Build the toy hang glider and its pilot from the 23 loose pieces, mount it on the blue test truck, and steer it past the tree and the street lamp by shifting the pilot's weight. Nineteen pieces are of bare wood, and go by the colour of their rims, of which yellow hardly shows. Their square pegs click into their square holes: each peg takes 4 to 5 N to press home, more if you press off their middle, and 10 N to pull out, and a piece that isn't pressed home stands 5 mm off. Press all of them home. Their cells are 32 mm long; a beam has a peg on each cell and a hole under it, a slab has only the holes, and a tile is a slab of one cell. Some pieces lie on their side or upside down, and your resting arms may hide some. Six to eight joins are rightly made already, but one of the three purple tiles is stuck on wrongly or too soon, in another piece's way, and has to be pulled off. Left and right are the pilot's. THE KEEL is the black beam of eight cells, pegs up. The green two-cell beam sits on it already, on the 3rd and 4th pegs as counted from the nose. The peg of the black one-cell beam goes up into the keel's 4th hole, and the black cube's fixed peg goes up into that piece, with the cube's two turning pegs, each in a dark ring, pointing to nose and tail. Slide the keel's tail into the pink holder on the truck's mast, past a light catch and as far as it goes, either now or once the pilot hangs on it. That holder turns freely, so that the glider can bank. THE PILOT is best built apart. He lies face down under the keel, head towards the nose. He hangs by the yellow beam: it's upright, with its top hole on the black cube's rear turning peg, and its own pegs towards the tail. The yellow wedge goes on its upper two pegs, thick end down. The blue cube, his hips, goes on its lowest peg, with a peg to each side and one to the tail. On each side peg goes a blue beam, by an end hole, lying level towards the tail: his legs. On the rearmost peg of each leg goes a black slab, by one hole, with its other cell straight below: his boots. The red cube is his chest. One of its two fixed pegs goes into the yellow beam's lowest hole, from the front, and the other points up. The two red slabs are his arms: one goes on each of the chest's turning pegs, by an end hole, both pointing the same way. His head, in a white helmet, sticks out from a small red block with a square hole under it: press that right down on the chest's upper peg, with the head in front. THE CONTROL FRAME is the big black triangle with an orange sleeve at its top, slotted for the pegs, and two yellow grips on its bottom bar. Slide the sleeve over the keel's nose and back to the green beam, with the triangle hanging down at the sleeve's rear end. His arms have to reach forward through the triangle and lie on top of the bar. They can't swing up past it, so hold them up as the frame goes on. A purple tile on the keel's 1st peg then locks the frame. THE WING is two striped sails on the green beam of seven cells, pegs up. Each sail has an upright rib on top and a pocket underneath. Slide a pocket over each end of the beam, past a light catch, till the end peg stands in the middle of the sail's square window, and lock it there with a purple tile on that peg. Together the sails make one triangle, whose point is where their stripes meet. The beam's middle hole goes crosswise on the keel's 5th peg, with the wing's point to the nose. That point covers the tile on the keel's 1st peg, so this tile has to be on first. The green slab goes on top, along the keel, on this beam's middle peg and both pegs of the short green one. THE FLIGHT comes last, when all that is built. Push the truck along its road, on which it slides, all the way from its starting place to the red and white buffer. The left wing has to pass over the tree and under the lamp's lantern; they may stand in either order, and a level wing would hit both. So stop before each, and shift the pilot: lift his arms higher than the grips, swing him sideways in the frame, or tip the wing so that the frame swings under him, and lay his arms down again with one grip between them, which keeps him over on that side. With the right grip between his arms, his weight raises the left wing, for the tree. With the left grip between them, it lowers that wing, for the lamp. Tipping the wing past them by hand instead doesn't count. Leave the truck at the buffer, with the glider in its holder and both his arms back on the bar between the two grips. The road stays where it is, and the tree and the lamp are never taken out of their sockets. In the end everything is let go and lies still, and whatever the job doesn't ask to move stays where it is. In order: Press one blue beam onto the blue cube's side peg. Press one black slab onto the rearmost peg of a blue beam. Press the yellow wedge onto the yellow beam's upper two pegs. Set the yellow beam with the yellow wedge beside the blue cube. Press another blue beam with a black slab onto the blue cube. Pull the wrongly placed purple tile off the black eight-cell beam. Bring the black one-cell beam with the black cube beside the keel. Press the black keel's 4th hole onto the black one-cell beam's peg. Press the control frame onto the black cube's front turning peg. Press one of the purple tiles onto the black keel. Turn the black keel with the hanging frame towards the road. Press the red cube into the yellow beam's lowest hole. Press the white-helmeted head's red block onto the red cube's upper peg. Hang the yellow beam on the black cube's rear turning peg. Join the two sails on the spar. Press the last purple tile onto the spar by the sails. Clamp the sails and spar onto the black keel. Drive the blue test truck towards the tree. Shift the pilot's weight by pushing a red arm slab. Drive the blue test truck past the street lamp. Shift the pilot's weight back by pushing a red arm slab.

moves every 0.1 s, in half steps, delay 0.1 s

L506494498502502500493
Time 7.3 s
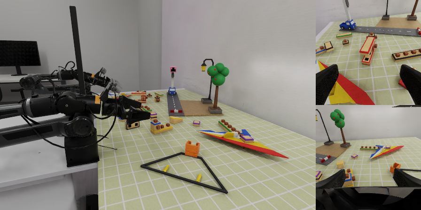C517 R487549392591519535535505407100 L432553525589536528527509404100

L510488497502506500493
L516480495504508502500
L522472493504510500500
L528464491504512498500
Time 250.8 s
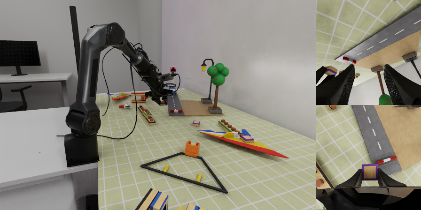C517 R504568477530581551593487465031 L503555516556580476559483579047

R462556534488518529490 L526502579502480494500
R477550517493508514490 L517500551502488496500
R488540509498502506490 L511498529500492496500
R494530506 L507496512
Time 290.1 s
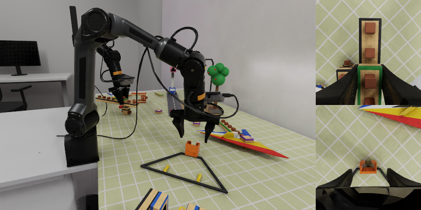C517 R527567376510597522591500458071 L456564461522597488456499410031

L506502502
L508498500
L508498500
L506496500
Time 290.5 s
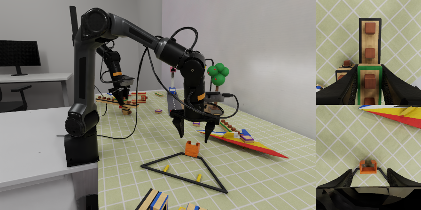C517 R527567376510597522591500458071 L456564461523597488456499410031

L506496500
L508496502
L508496502
L508494502
L508496502
L508496502
L508496502
L508494502
L508496502
L506496502
L506496500
L506496500
L506496500
L506496500
L506496500
L506496500
L504496500
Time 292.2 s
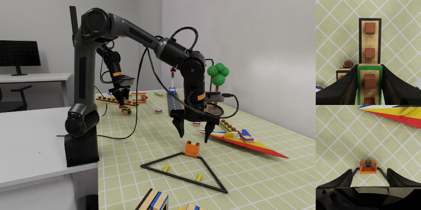C517 R527567376510597522591500458071 L456564461523597489456500410031

L504496500
L502496500
L502496498
L507496510
L515496523
L519498529
L520500531
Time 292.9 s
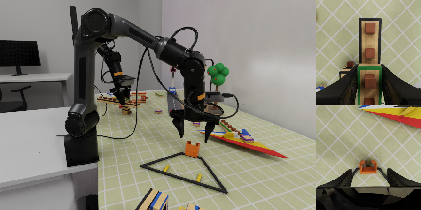C517 R527567376510597522591500458071 L458564463524597489456501410031

L517500527500498500490
L515502527
L507502518
L507504516
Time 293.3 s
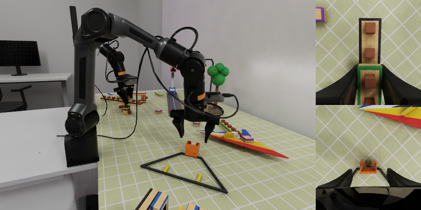C517 R527567376510597522591500458071 L461564467525596490457502410031

L505506514
L505506514
L503506514
L503506516
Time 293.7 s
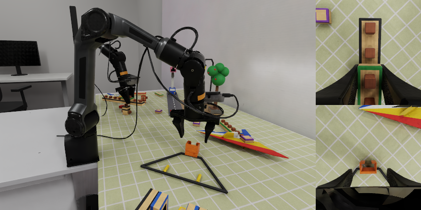C517 R527567376510597522591500458071 L462564469525596490457502410031

L501506512
L501508510
L502512508
L500510506
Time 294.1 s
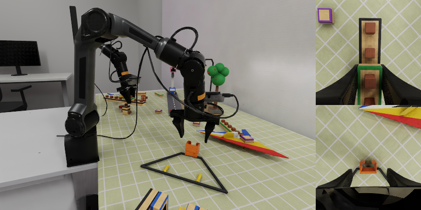C517 R527567376510597522591500458071 L463565471525596490457502410031

L498508504
L496506502
L496504502
L496504502
L496504502
L496504502
L496504502
L496504502
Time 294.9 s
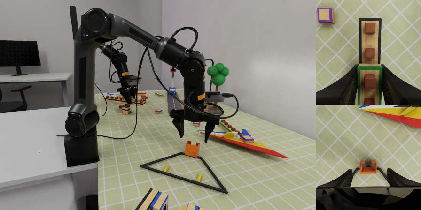C517 R527567376510597522591500458071 L464566471525596490457501410031

L498502502
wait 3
L500502500500500498490
L500504500
L500506500
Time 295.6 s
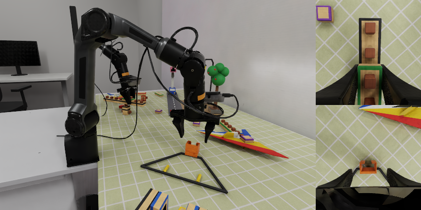C517 R527567376510597522591500458071 L463566471524596489457501410031

L500508500
L500508500
L500508500
L500510500
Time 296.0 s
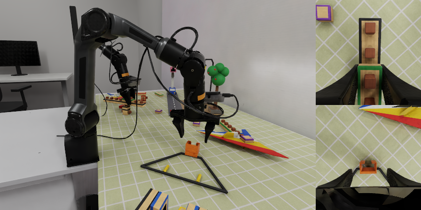C517 R527567376510597522591500458071 L463567471525596489457501410031

L500512498
L500506498
hold
hold
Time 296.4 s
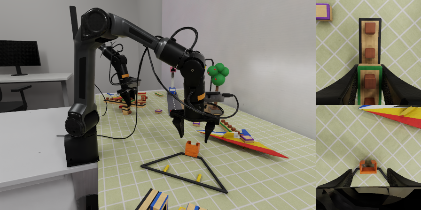C517 R527567376510597522591500458071 L463568472525596489457501410031

hold
L494514504504500504490
L486526507506500508490
L481538511507500512490
L475546513509500514490
L473544515509500514490
L469546516509500516490
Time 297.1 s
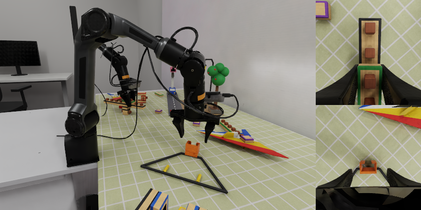C517 R527567376510597522591500458071 L463569472524597490457501410031

L469546516509500516490
L469544516509500516490
L471544517509500516490
L471544517509500516490
L481528511505500510490
L492512504504500502490
L496504502502500500490
L502496498500500496490
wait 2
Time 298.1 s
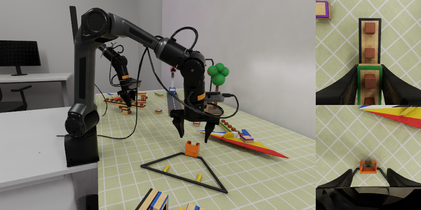C517 R527567376510597522591500458071 L463569472524597490457501409031

hold
hold
hold
hold
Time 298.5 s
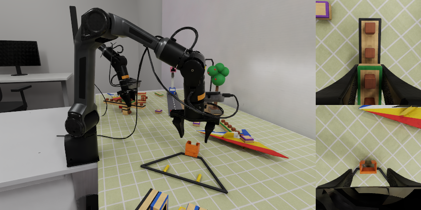C517 R527567376510597522591500458071 L463569472525596490457502410031

hold
hold
R496488496
R494474492
R496482494
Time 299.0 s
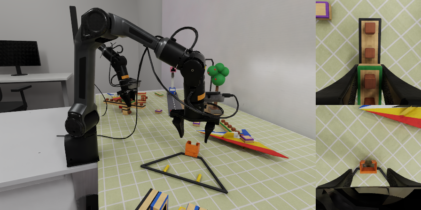C517 R526567376510597522591501458071 L463569472525596490457502410031

R500492500
R502504502
R502510504
R502514506
R500512506
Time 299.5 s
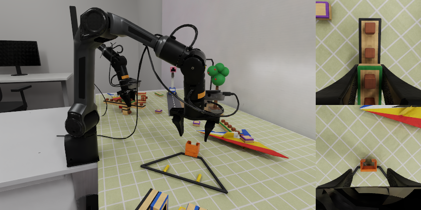C517 R526566376509597522591501458071 L463569472525596490457502410031

R500510504
R500508504
R500506504
R500506504
R500506504
R500506504
R500506504
R500504504
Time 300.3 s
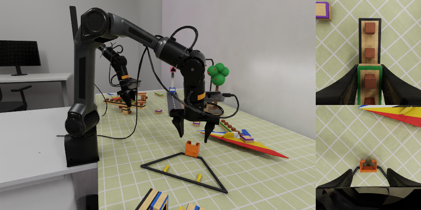C517 R526567376510597522591501458071 L463569472525596490457502410031

R500504502
hold
hold
hold
